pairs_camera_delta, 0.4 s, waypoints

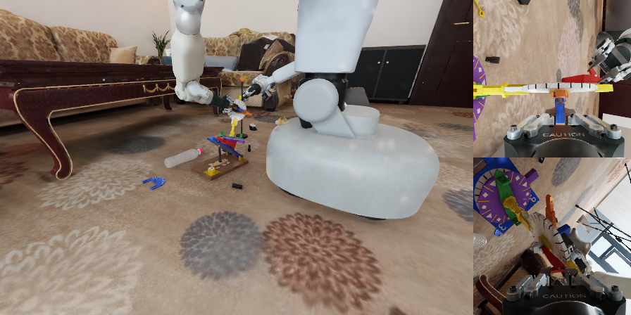R 14 -313 1060, -55 54 -64, 47 -43 -77, 22. L 13 -246 1010, 73 12 68, 25 -96 -10, 13. Camera 474, 0 -91 -41

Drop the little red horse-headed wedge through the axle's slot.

R: position x=-3 y=+3 z=-1 rotation rx=-0.1 ry=-0.1 rz=+0.3 grip=-22 | L: position x=+0 y=+0 z=+0 grip=-13
